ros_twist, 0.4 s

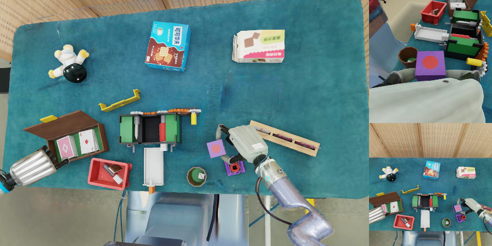R 345 -221 150, -23 78 -58, 96 28 -2, 45, tips -7 94 121, -20 139 141, -25 92 89, -46 87 89, -60 89 72. L 290 326 169, -10 -2 -100, 35 -94 -1, 39, tips 26 93 115, 48 135 134, 43 85 81, 56 87 66, 71 88 55. Camera 342 -253 906, 10 19 -98, 1 -98 -19

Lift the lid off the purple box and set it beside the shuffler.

right_twist: {linear: {x: 0.037, y: 0.038, z: -0.116}, angular: {x: 0.02, y: 0.00, z: 0.13}}
right_gripper: {position: 0.030}
right_thumb: {thumb_x: 0.000, thumb_y: 0.000, thumb_z: 0.000}
right_index: {index_x: 0.000, index_y: 0.000, index_z: 0.000}
right_middle: {middle_x: 0.000, middle_y: 0.000, middle_z: 0.000}
right_ring: {ring_x: 0.000, ring_y: 0.000, ring_z: 0.000}
right_little: {little_x: 0.000, little_y: 0.000, little_z: 0.000}
left_twist: {linear: {x: 0.001, y: 0.002, z: 0.000}, angular: {x: 0.01, y: 0.00, z: 0.00}}
left_gripper: {position: 0.045}
left_thumb: {thumb_x: 0.000, thumb_y: 0.000, thumb_z: 0.000}
left_index: {index_x: 0.000, index_y: 0.000, index_z: 0.000}
left_middle: {middle_x: 0.000, middle_y: 0.000, middle_z: 0.000}
left_ring: {ring_x: 0.000, ring_y: 0.000, ring_z: 0.000}
left_little: {little_x: 0.000, little_y: 0.000, little_z: 0.000}
